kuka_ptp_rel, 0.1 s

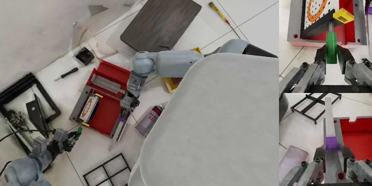R joints -69 62 3 90 -16 6 -65, 231 -7 122, -11 76 -64, 99 15 1, 22. L joints 51 -46 -2 -87 2 23 75, 359 163 184, -9 -59 -80, -96 -16 23, 19. Camera 113 39 1200, 11 -17 -98, -85 -53 0

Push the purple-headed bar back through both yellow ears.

R: PTP_REL {A1 -0.99, A2 -2.58, A3 2.44, A4 1.18, A5 1.42, A6 3.44, A7 0.56}
R: GRIP(0.0)
L: GRIP(0.0)
